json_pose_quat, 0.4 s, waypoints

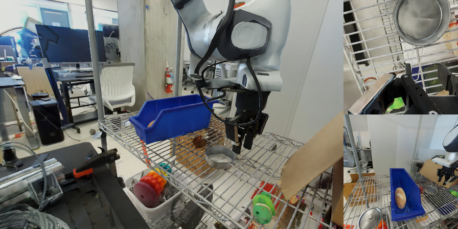R 637 -37 90, 0 0 -100, 100 -9 0, 42. Camera 231 -254 333, 56 75 -35, 80 -59 3
{"arm": {"position": [0.637, -0.037, 0.090], "rotation": [0.001, 0.740, 0.673, -0.002], "gripper": 0.042}}

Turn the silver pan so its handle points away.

{"arm": {"position": [0.635, -0.037, 0.028], "rotation": [0.004, 0.761, 0.649, 0.001]}}
